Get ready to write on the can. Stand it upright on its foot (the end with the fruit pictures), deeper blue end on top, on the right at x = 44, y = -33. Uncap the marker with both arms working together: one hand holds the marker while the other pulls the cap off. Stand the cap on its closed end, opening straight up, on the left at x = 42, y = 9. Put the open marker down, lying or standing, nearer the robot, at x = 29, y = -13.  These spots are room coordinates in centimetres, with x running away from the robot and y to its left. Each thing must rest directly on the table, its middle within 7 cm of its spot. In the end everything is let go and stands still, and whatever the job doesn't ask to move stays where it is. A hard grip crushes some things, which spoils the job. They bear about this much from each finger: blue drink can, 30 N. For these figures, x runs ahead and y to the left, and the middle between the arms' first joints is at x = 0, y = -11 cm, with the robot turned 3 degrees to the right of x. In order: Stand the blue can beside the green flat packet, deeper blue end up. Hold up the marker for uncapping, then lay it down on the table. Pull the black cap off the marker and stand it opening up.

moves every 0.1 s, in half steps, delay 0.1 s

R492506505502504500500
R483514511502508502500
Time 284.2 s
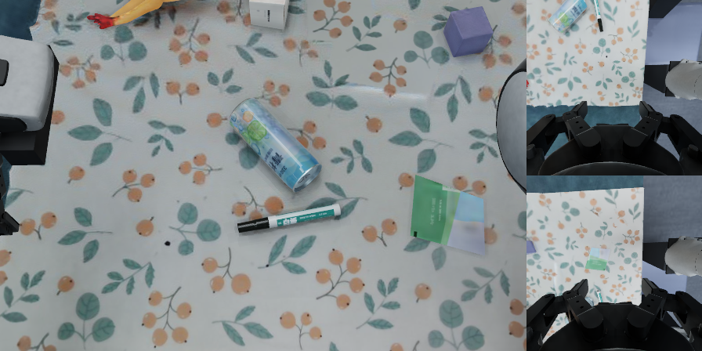C567 R567644309501600496500496400085e567556194 L440642307501600498501498400085e443557190

R461530522506516504500
R440548532508524506500
R440550528505522508500
R434560530503524508500
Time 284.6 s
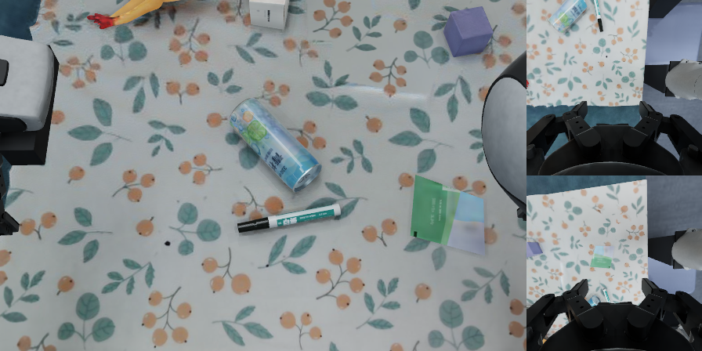C567 R563645313500600500493500400085e567555195 L440642307501600498501498400085e443557190

R430562532503528510500
R421566539505532512500
R415570541505532514500
R413572541505532514500
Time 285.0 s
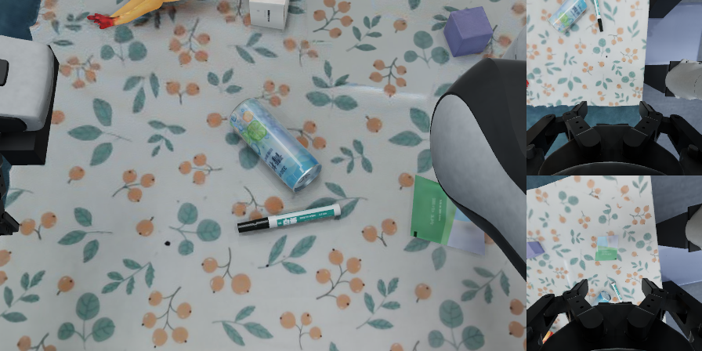C567 R554652318496600505480504402085e565553201 L440642307501600498501498400085e443557190

R415572539505532514500
R415572539503534514500
R417572539503534514500
R417572539503534516500
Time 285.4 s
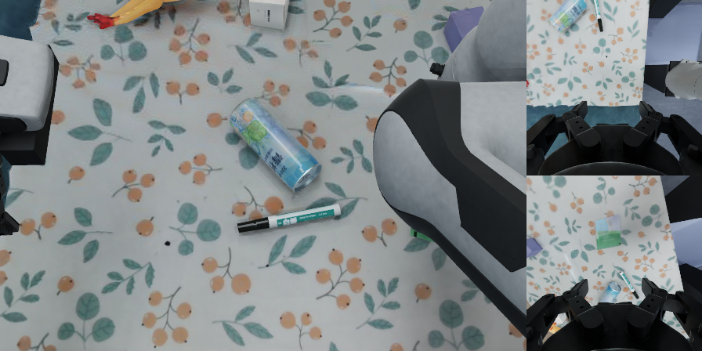C567 R543661324492599511465507407085e564550210 L440642307501600498501498400085e443557190

R417572541503532516500
R415572541503532516500
R415570543503532516500
R413570545501532518500
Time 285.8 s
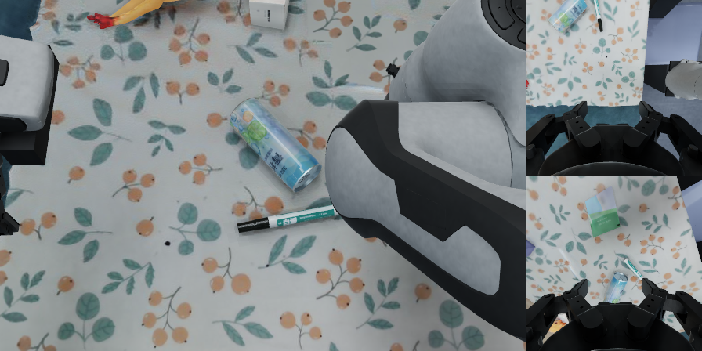C567 R533669330487598516450508414085e562548222 L440642307501600498501498400085e443557190

R413568547501532520500
R417566545501532518500
R434554536499524514500
R442548530499522514500
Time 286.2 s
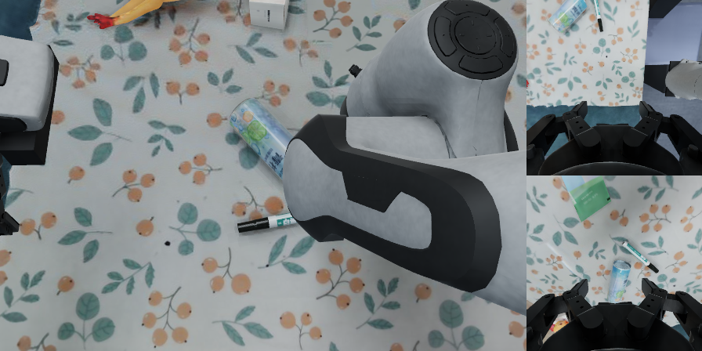C567 R523677336483596522437506422085e560549235 L440642307501600498501498400085e443557190

R448540527499518512500
R452534525499518512500
R455532519499516510500
R459530515499514510500
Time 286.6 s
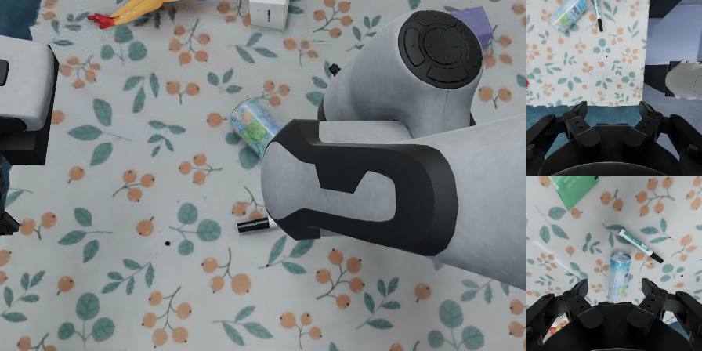C567 R517682340481595524431504428085e559550244 L440642307501600498501498400085e443557190

R465528514499512508500
R469526512498510508500
R471524510498510508500
R469522510498510508500
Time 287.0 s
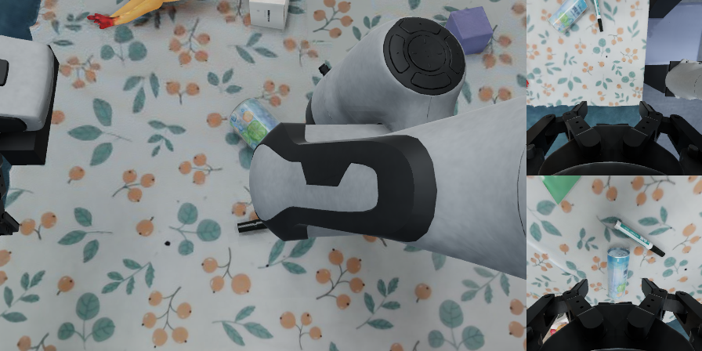C567 R514684341479595525428502431085e558551248 L440642307501600498501498400085e443557190

R469522510500508506500
R474520506500506506500
R478518505498506504500
R484514503498504504500
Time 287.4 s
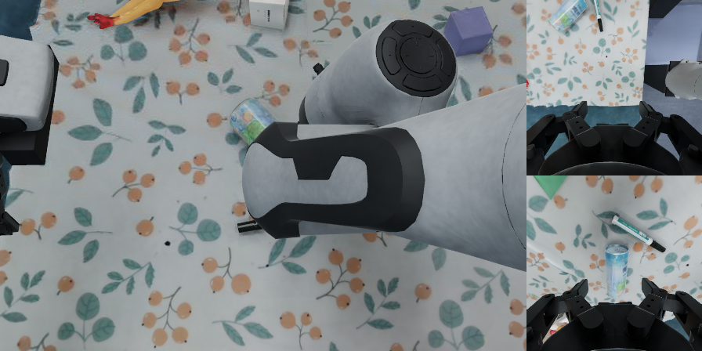C567 R512685343478594526426502433085e557552251 L440642307501600498501498400085e443557190

R486512503
R488510503
R488510501
R488512501
R488512501
R488512501
R488512501
R488512501
R488510501
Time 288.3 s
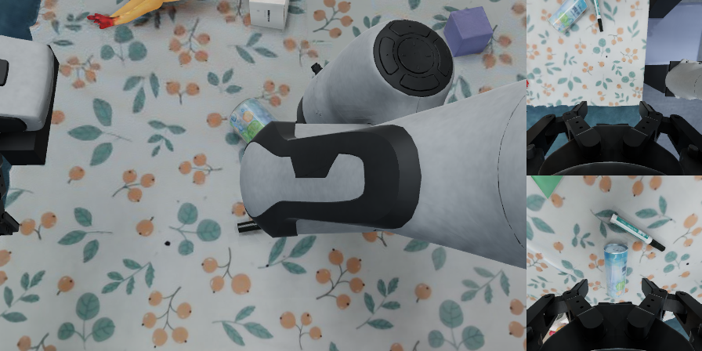C567 R511686343478594526425501433085e557552252 L440642307501600498501498400085e443557190

R492508501
R494504502
R498502500
hold
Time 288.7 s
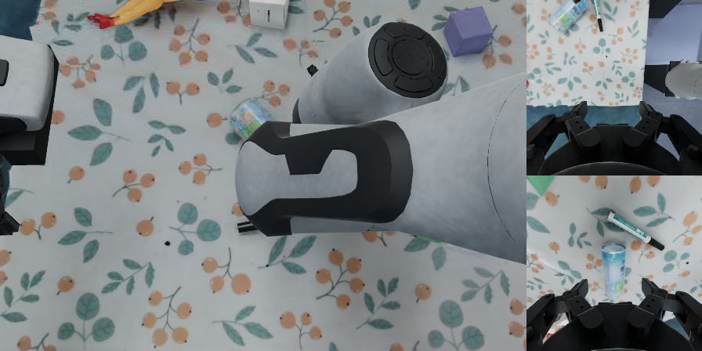C567 R510687343477594525425500434085e557553254 L440642307501600498501498400085e443557190

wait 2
R498504502500500500493
R498512504500500500493
R494530508500500500494
R491548513
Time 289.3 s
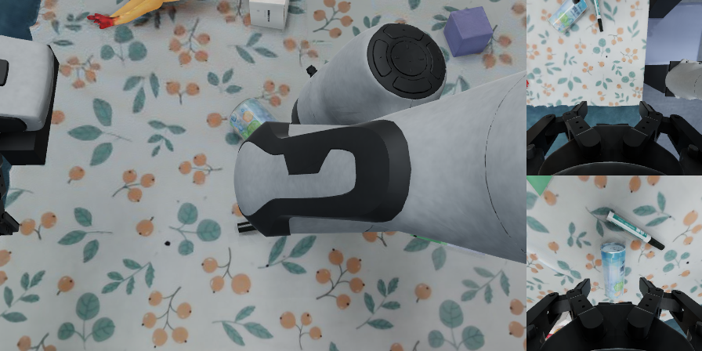C567 R510688343477594525425500434078e556553255 L440642307501600498501498400085e443557190

R487568517
R485576521
R489566521
R491558521
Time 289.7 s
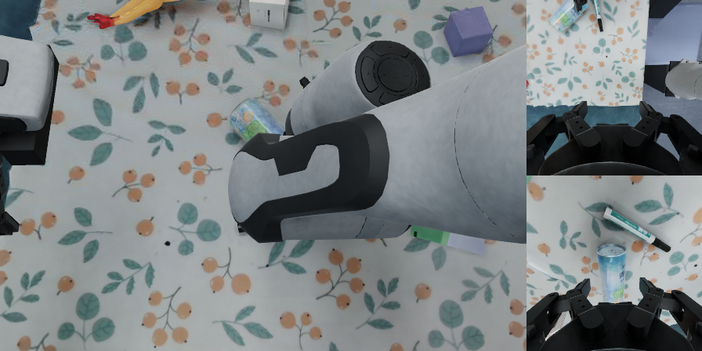C567 R508696344477594526424499435078e555556262 L440642307501600498501498400085e443557190

R493546522
R495534522
R495526518
R497522516
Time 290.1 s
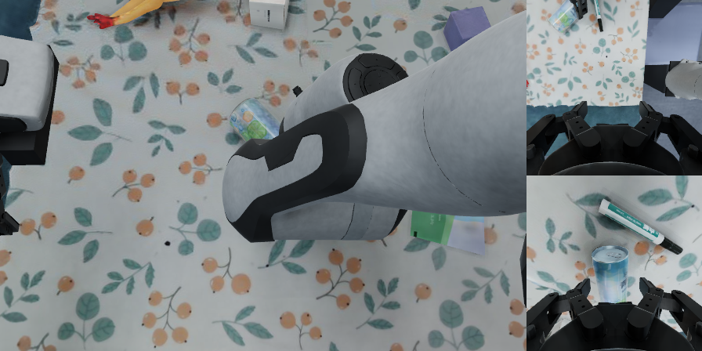C567 R507703346477594525423498436078e553561270 L440642307501600498501498400085e443557190

R497518514
R499518514502496496500
R499516514502496496500
R499514514502494498500
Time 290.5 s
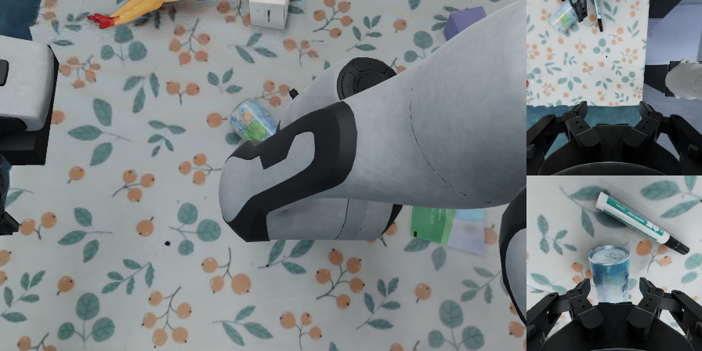C567 R506706347477594525423498436078e552563273 L440642307501600498501498400085e443557190

R499512512
R501508510
R501504510
R503500508502494498500
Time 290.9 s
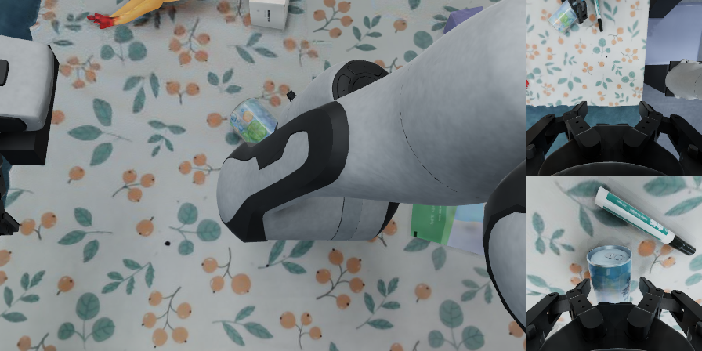C567 R505708347477594525423498436078e551565275 L440642307501600498501498400085e443557190

R503498508502494498500
R503496508502494498500
R503496508502494498500
R503496508502494498500
R504498506502494498500
R504498506502494498500
R506498506
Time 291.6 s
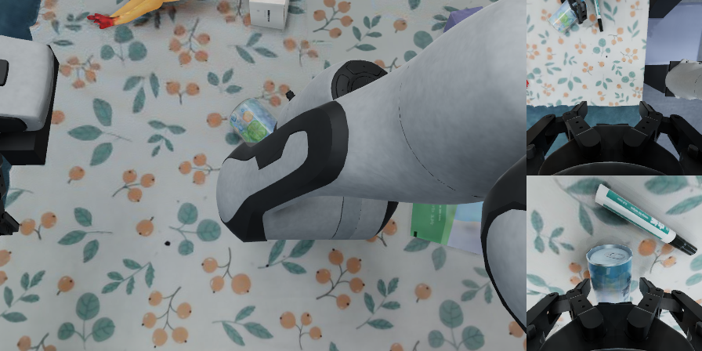C567 R505708348477594525423499436078e551565275 L440642307501600498501498400085e443557190

R506498506
R506498506
R506498506
R506498504
R506498504
R506498504
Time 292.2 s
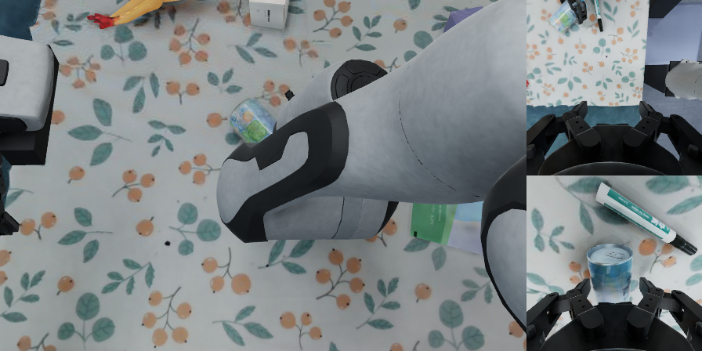C567 R505708348477594525424499435078e551565275 L440642307501600498501498400085e443557190

R506498504
R506498504
R506500502
R504500502
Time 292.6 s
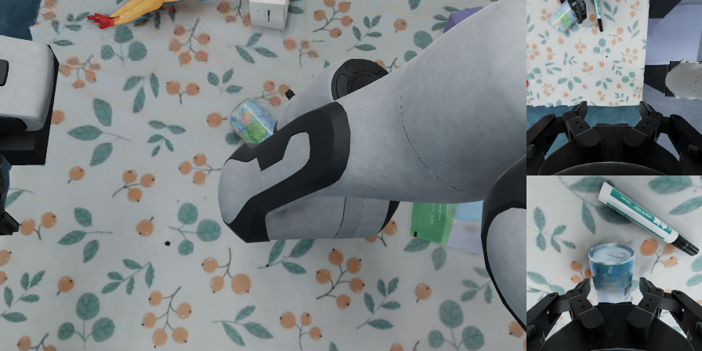C567 R505708348477594525425500434078e551565275 L440642307501600498501498400085e443557190

hold
hold
hold
hold
R500500500500500500475
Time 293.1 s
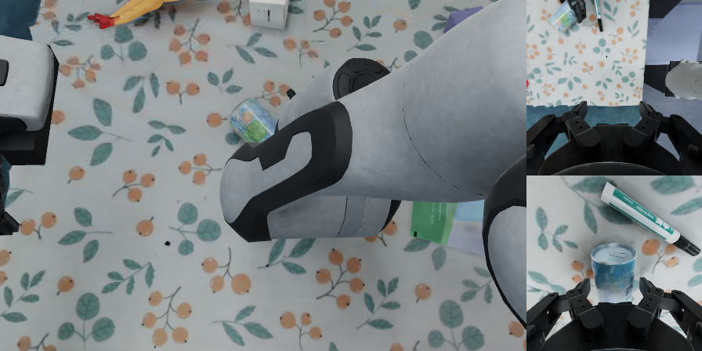C567 R506708349477594526425500434078e551565276 L440642307501600498501498400085e443557190

R500500498500500500475
R500500498500500500476
R500500498500500500490
hold
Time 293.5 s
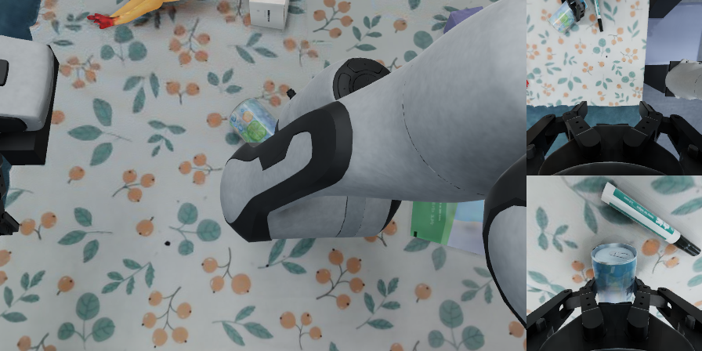C567 R506708349477594526425500434053e551565275 L440642307501600498501498400085e443557190

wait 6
R500492498
R500486498
R504470498500500498500
R506454498498498494500
R516438499497496484500
R522426495496494476500
R526424494496492466500
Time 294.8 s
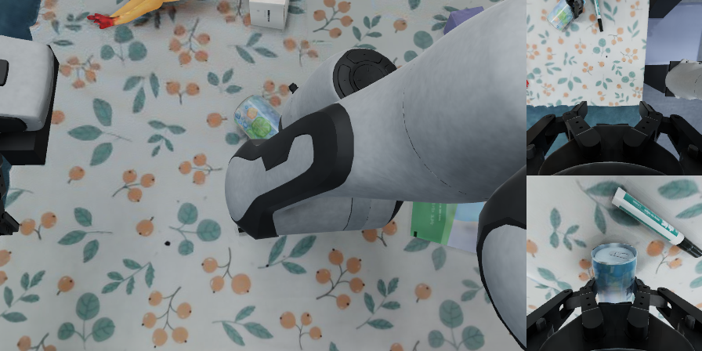C567 R509706350482595525427504432053e549563272 L440642307501600498501498400085e443557190

R527426490494488462500
R533438490493488457500
R539450492491488455500
R528466496492494469500
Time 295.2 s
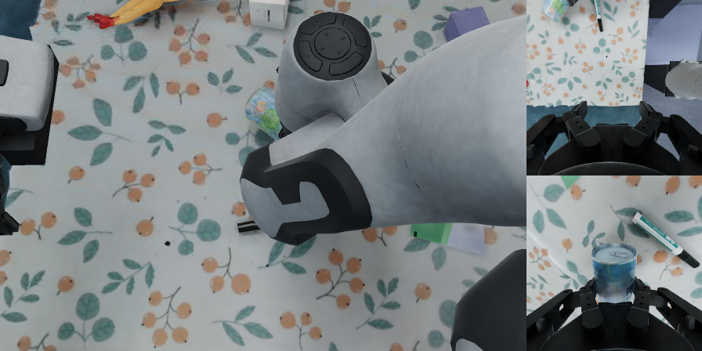C567 R514697350500597522435517426053e545558261 L440642307501600498501498400085e443557190

R514476497495498482500
R502484496496502494500
R500488494
R498490494
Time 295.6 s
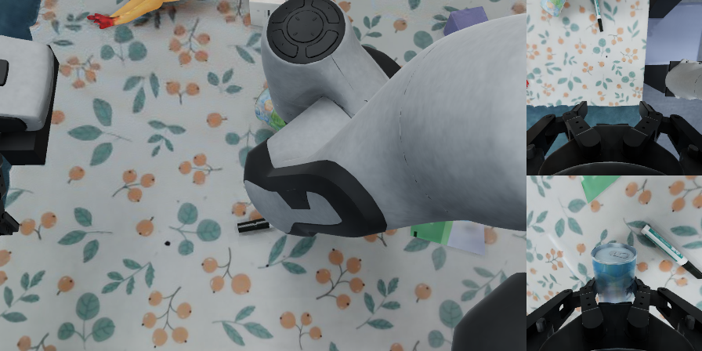C567 R517695350509597521439522424053e544557259 L440642307501600498501498400085e443557190

R496490494
R496490494
R496490494
R496490494
R496490494
R496490494
R494490496
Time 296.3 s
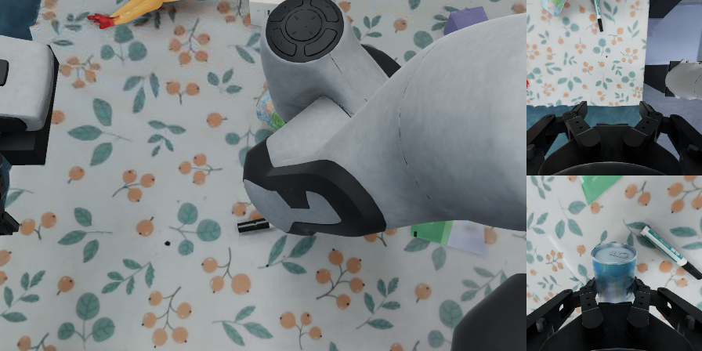C567 R517695350510597520439522424053e544557259 L440642307501600498501498400085e443557190

R496490496
R498492496
R500494496
R500494496
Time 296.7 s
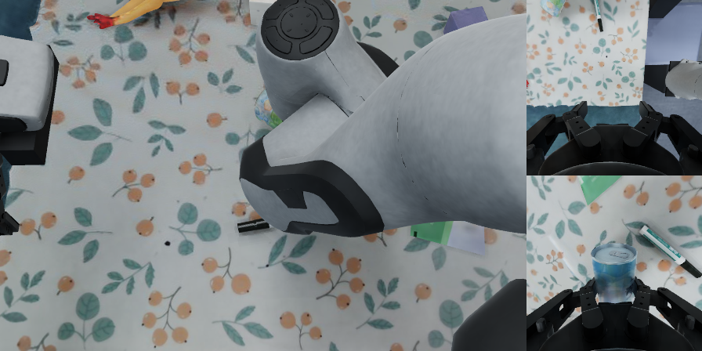C567 R517694350511597520438522424053e544557258 L440642307501600498501498400085e443557190

R500494496
R498494496
R498494496
R498496496
R498496496
R500498496
R500498496
R500498496
R500498496
R504496496498498496500
R508494497499498492500
R518488499495494484500
R526482502494490476500
R536476504490486465500
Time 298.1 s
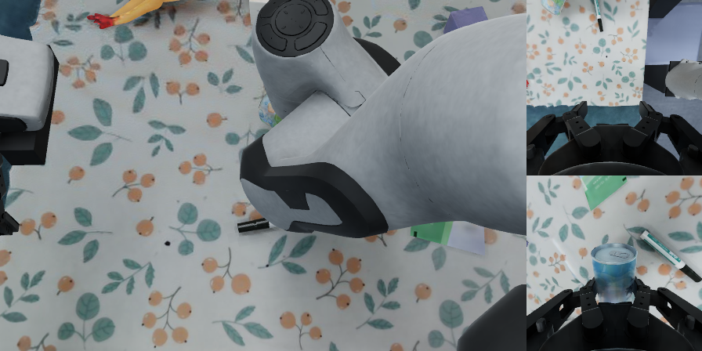C567 R519693349515597518441523423053e544557258 L440642307501600498501498400085e443557190

R542474509489484459500
R546474509487484455500
R545478511485484453500
R547484513483482453500
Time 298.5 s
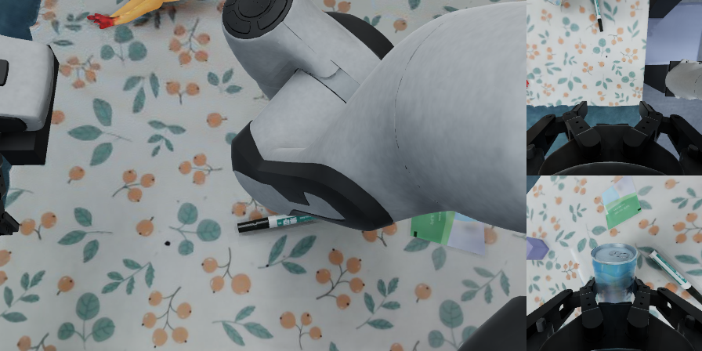C567 R525689348533593513451529418053e544557257 L440642307501600498501498400085e443557190

R547490515479482453500
R547498519477480452500
R549504521475480452500
R547508523473480452500
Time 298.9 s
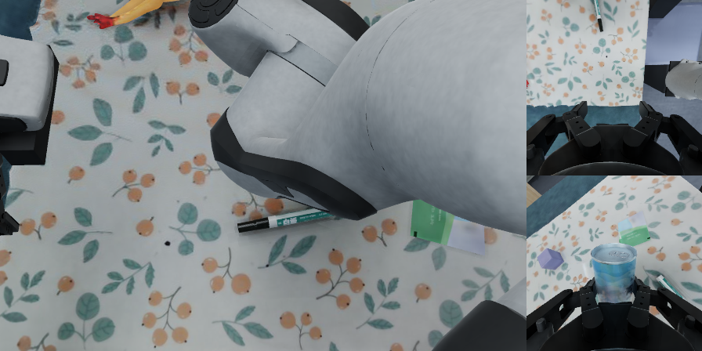C567 R533684348553585506463530412053e541558258 L440642307501600498501498400085e443557190

R547510523471482452500
R547512523469482452500
R545514523469484452500
R545516521467484452500
